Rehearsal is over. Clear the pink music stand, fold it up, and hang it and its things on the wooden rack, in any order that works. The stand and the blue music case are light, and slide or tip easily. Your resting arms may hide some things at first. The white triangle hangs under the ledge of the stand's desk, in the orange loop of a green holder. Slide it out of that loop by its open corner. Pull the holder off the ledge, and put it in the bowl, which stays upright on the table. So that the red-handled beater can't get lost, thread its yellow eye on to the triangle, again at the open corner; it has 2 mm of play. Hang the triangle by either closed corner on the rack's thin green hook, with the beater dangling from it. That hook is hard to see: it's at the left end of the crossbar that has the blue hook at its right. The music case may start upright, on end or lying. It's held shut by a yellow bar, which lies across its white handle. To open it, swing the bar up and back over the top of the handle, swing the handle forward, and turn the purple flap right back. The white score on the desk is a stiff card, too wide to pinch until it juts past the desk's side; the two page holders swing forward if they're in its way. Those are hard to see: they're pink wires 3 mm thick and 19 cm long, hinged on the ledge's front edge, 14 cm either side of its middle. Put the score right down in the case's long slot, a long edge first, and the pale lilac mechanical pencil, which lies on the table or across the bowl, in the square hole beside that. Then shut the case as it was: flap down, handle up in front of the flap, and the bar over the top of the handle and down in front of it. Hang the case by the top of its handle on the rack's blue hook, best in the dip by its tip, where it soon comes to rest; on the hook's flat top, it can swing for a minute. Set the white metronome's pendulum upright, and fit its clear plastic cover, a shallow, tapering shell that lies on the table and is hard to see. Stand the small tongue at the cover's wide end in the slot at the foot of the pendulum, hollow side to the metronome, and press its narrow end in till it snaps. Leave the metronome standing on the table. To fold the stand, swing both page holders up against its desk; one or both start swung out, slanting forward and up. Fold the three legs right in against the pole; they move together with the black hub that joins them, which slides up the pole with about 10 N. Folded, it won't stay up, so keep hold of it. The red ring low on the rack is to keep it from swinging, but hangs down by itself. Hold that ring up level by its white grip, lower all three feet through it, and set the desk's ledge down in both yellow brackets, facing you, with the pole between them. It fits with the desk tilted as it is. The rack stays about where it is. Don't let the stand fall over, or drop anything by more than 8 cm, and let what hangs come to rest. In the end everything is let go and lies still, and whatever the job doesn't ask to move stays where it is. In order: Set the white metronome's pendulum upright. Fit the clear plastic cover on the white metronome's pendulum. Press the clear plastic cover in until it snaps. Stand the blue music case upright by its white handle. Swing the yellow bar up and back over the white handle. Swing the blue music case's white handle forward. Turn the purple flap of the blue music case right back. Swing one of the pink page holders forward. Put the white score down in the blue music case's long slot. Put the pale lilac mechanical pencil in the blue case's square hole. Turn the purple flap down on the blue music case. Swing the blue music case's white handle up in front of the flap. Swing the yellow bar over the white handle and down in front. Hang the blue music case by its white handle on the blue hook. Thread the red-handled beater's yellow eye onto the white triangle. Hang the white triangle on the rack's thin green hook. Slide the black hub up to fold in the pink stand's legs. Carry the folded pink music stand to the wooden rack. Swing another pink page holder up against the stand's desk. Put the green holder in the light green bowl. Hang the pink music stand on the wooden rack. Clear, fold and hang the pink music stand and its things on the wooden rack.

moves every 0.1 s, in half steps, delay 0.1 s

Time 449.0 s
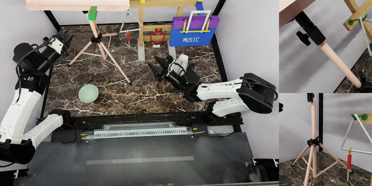C567 R512651357426480564566501575044 L425620371549494587571560464019

R431512529497504493500 L460444500525466461500
R421504530500504496500 L460446500523470460495
R419504529500506496500 L459448497523472460495
R425504528500506496500 L459452497523474460500
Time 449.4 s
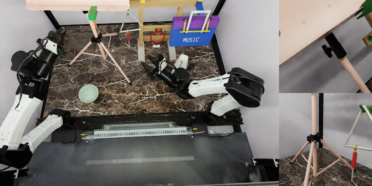C567 R502654361426484566566500575044 L423611368539477589581554478010

R422506528501506498500 L459450493523476458500
R422508528503506499500 L458448492524478456500
R425510528503506499500 L459450493521480456500
R423512527502508501500 L459450490521482456493
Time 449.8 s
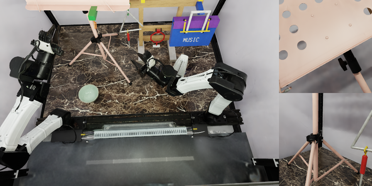C567 R490657367427486567568499573044 L420603364530462588589544488007

R423506527504508505500 L458450487520484454493
R427500524504508505500 L459458490519486455500
R424504525506508506500 L459458490518488454500
R427506524506508506500 L459462490518488454500
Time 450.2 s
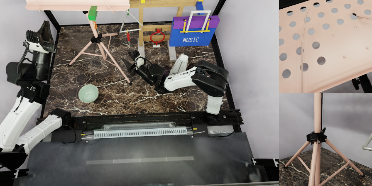C567 R478661371430486570570498571044 L417595360521449583595531496000

R428504523506508509500 L463468491515490455500
R451502513506506506500 L471480498511492462500
R461500508505506508500 L472486503507492467500
R468494505505504508500 L472492506505492470500
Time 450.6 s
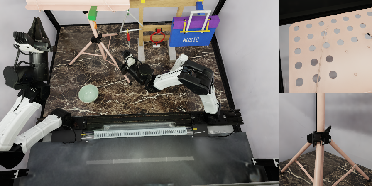C567 R469665376432484572573498569044 L414588356512439578598518499000

R462488507505504510500 L477494506504494472500
R465494503505504508500 L478494508504496472500
R471496500504502505500 L480496509503496473500
R475496498504502505500 L482498510502496475500
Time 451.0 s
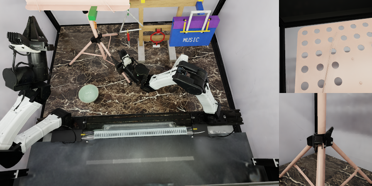C567 R464665378434481573574500567044 L412586354507435576599511500000

R477494499504502505500 L484500511502496478500
R477494499504502505500 L485500509501496479500
R477496499504502505500 L485500509501496479500
R481496497 L485502512499498480500
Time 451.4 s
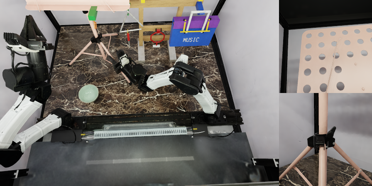C567 R461666379435480573575500566044 L411584353504433574600506501000

R484494495 L487506513498498482500
R490492493 L487508516496498483500
R491488492 L490508515497496486500
R491488492 L490508515497496486500
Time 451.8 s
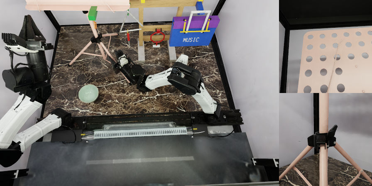C567 R460667379436480574575501566044 L411584353503432574600504500000

R491488492 L490508515497496486500
R494490491 L492508516496498488500
R496496495 L492508512497498491500
L495504504
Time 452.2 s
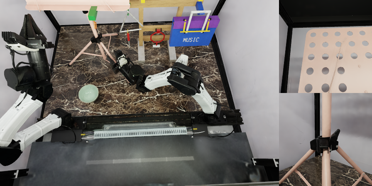C567 R459665378436478573575501566044 L410585355499433574600500501000

hold
hold
hold
L502504501
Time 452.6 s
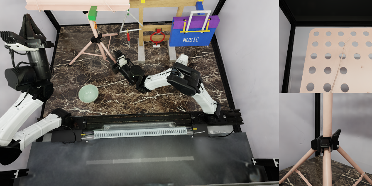C567 R459665378436478573575501566044 L409585355496433574600496502000

L503504502
L503504502
L504504500
L503504502
L503504502
L503504502
L504504500
L504504500
L503504502
L503502502
L503502502
L503502502
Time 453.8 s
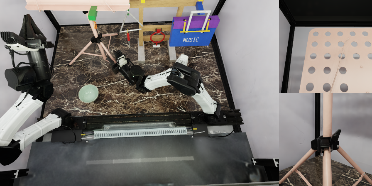C567 R459665378436478573575501566044 L409585355497433574600497502000

hold
hold
R490498512
R479494522
R469494533
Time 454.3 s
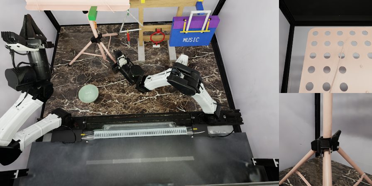C567 R458664378436477573575501566044 L410585355497433574600497502000

R464506537
R466516542497500491500
R465522544496500488500
R464520541496498488500
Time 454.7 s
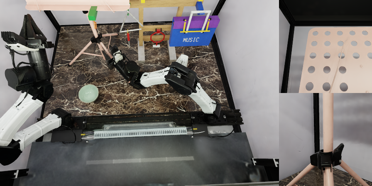C567 R453660383438474574576502565044 L410585355497433574600497502000

R461518539497496491500
R465518532497496491500
R470522528497496491500
R475524524495496490500
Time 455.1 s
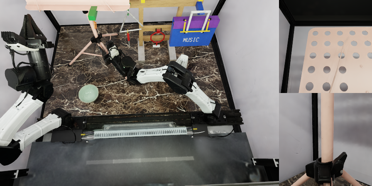C567 R449659389438474574576502564044 L410585355497433574600497502000

R474520521497496491500
R477518521495496492500
R480516520497496493500
R482520517495496492500
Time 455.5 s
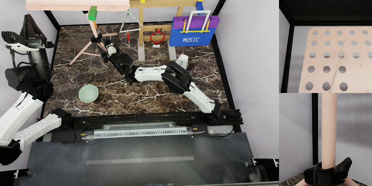C567 R446658392438475574576501564044 L410585355497433575600497502000

R484520518495496492500
R482520517497496493500
R482518517496496495500
R487520513496496495500
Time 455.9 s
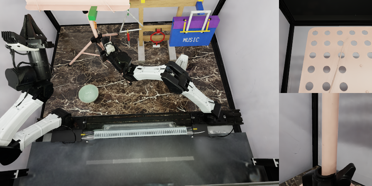C567 R444658394438475574576501564044 L410585355497433575600497502000

R492522509496496495500
R493522507494496494500
R494520506496496495500
R494520506496496495500
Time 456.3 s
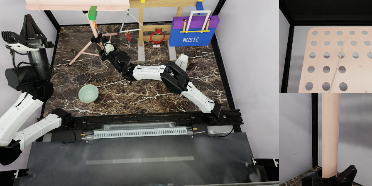C567 R443658394438475574576501564044 L410585355497433575600497502000

R494520506496496495500
R494520506496496495500
R494520506496496495500
R495518504497496493500
R496510500
R500496496
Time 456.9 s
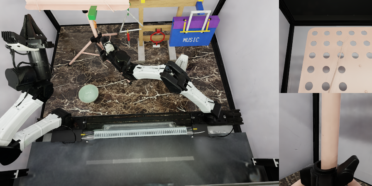C567 R442662396435480574575500566044 L410585355497433575600497502000

R502486494
R503486495501502506500
R503486495
R505486496
R506486499
R506486502
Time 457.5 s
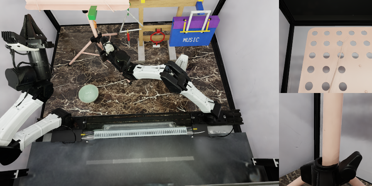C567 R442662396435480573575499567044 L410585355497433575600497502000

R506488502
R504490500
R503492499
R503494499
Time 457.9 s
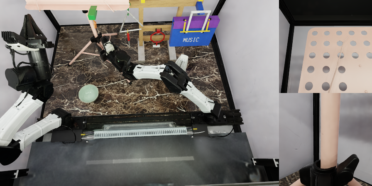C567 R442661396436479573575500566044 L410585355497433575600497502000

R502496501
R500496500
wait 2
R500498500501500498460
R500498500501500498460
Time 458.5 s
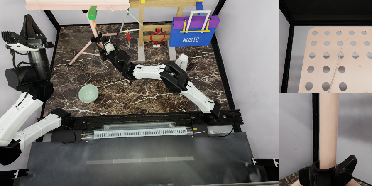C567 R443661396436479574576500565037 L410585355497433575600497502000

R501498498501498498470
R501496498500500500481
R501496498502500501481
R501496498502500501481
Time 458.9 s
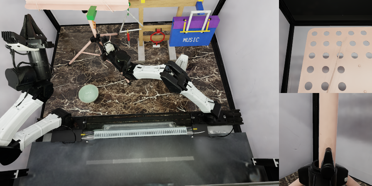C567 R442661396436479574575499566019 L410585355497433575600497502000

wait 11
R500504500498500499490 L497490515
R499512502 L496482528
R499520502496500495490 L497472541
R496528502495500492490 L498464544
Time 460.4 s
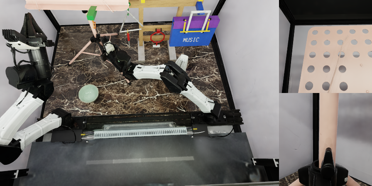C567 R443661396436479573575499566019 L409585357496434575600498504000

R496536502495500490490 L502462542502508501500
R495542504493500488490 L502460537503510499500
R495550504493500486490 L502460537503510499500
R492556505491500485490 L501460539501510498500
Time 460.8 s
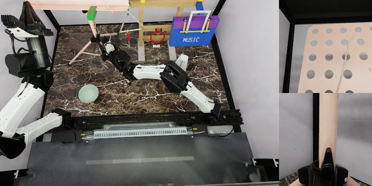C567 R443661396436478573575499566019 L409581366495435576600499505000

R492564505492502483490 L505468537501510498500
R491572506490502482490 L507472530501508498500
R491578506490502479490 L510476528503508499500
R491586506488502478490 L510478528503508499500
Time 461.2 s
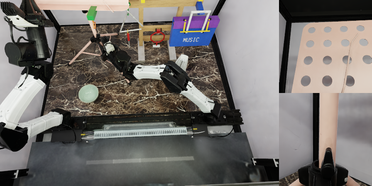C567 R443661396436478573575499566019 L409578373496436577600499504000

R488594507487502475490 L506478528504506498500
R488602507486502474490 L505478525506506499500
R488600507486502474490 L503476521507506497500
R488600507486502474490 L502474518507506497500
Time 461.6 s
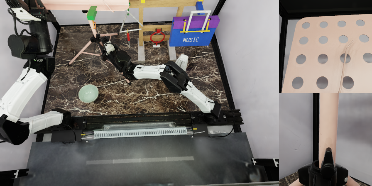C567 R443661396436478573575499566019 L411578379497437578600500503000

R488600507486502474490 L501474513509506497500
R488600507487502472490 L503480514507506497500
R488600507487502472490 L502486511506506499500
R488598507486502474490 L504492517
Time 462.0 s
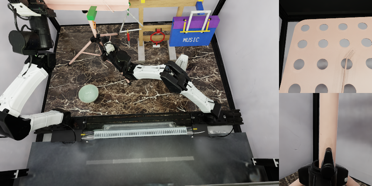C567 R443661396436478573575499566019 L411575381497435576600499503000

R490598508486502474490 L506496520
R488596507487502475490 L506498520
R491592506487502475490 L508502524497506501500
R491590506487502475490 L509506530494506501500
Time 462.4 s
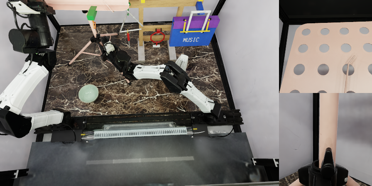C567 R443661396436478573575499566019 L411573382496433574600498503000

R491590506487502475490 L509508530494506501500
R491590506487502475490 L508512529493506503500
R491590506487502475490 L509518527491506503500
R491592506487502475490 L509518527491506503500
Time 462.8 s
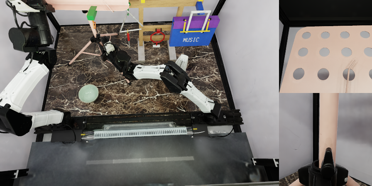C567 R443661396436478573575499566019 L411572382496431572600497503000

R491590506487502475490 L509520527489504502500
R491590506487502475490 L509520527489504502500
R491590506487502475490 L509520527491504503500
R491592506487502475490 L508518524491504503500
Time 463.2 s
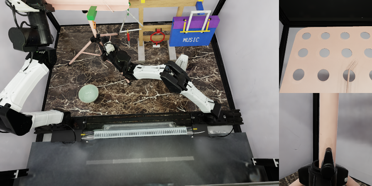C567 R443661396436478573575499566019 L411571382496431572600496502000

R491590506487502475490 L508520522491504503500
R491590506487502475490 L508518517491502503500
R491592506487502475490 L506516516491500503500
R491592506487502475490 L508518517491500503500
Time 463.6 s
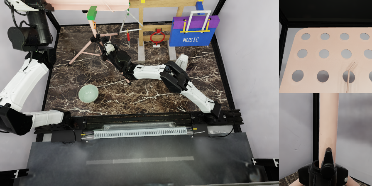C567 R443661396436478573575499566019 L411571382497431572600496501000

R491592506487502475490 L508530495491500503500
R491590506487502475490 L508542472491500503500
R491592506487502475490 L509556456489500502500
R491590506487502475490 L507556438492500502500
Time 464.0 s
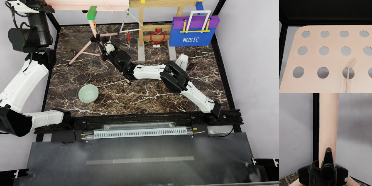C567 R443661396436478573575499566019 L411574381498432574600497500000

R491590506487502475490 L521548428496498500514
R491590506487502475490 L531542422499496497508
R491590506487502475490 L544526424503494492519
R491592506487502475490 L544514431505492489510
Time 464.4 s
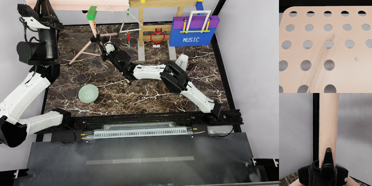C567 R443661396436478573575499566019 L419586376505440580600500495011

R491590506487502475490 L540506438505488484510
R491590506487502475490 L510498452507484485500
R491590506487502475490 L509504453503484485514
R491590506487502475490 L510508452498486484514
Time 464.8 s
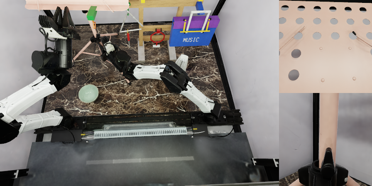C567 R443661396436478573575499566019 L433591370508443582600500491023

R491590506487502475490 L524512444495490482509
R491590506487502475490 L513508454498492484500
R491592506487502475490 L506516461494488487510
R491592506487502475490 L503522462490486489510
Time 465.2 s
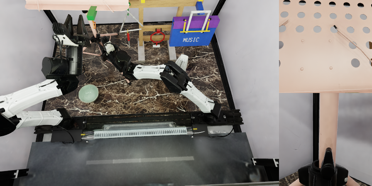C567 R443661396436478573575499566019 L442595365509447585599499489036

R491590506487502475490 L516524453486488489507
R491592506487502475490 L513520458487490491500
R491590506487502475490 L498518470487486494500
R491590506487502475490 L485512476490484493500
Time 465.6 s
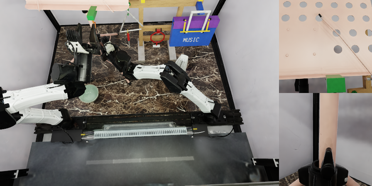C567 R443661396436478573575499566019 L451601361510455588599501489044

R491592506487502475490 L483506475492486495500
R491590506487502475490 L487504475493490493500
R491590506487502475490 L484500477494490494500
R491592506487502475490 L479494481497490491500
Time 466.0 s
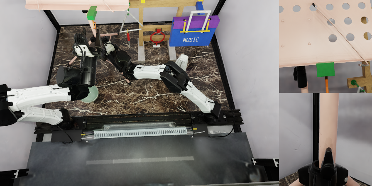C567 R443661396436478573575499566019 L454605359509460591600505493044

R491590506487502475490 L480492483497492491500
R491590506487502475490 L480490483497492491500
R491592506487502475490 L481488481498494489500
R491592506487502475490 L480486483498494489500
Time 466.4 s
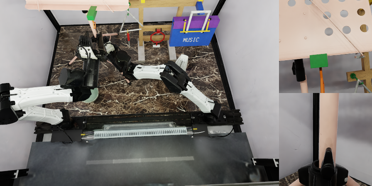C567 R443661396436478573575499566019 L456608358508464593599508494044

R491592506487502475490 L478480483500494488500
R491590506487502475490 L472476484503494485500
R491592506487502475490 L469472485504496483500
R491592506487502475490 L468470487504496483500
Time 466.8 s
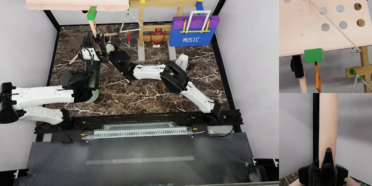C567 R443661396436478573575499566019 L458609358508466594599511495044

R491590506487502475490 L468470487504496483500
R491590506487502475490 L469470485504496483500
R491592506487502475490 L471470486504498483500
R491592506487502475490 L474472488503498485500
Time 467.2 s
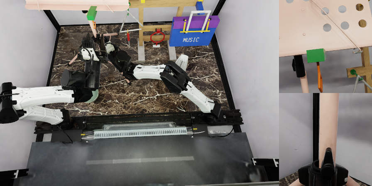C567 R443661396436478573575499566019 L457609357507465594600509496044

R491590506487502475490 L478478493503498488500
R491590506487502475490 L486488496502498494500
R491592506487502475490
R491592506487502475490 L506506502
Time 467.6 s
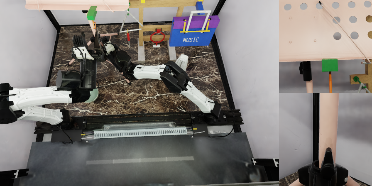C567 R443661396436478573575499566019 L453605356503463593600502498044

R491590506487502475490 L508508503
R491592506487502475490 L508506503
R491592506487502475490 L506506502
R491592506487502475490 L506506502
R491590506487502475490 L506506502
R491590506487502475490 L506506502
R491590506487502475490 L506506502
